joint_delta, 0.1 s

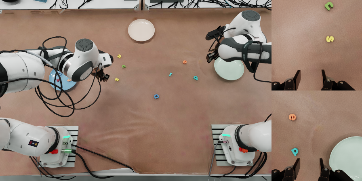R joints 13 -4 2 -144 -1 140 -9, 442 -404 154, 0 1 -100, 41 -91 -1, 44. L joints -17 -4 -20 -150 0 145 -10, 346 268 121, 2 1 -100, -47 -88 -2, 46. Camera -36 52 1027, 32 1 -95, -1 -100 -1

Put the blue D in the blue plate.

R500500500500500500500499 L451601455611545473486501
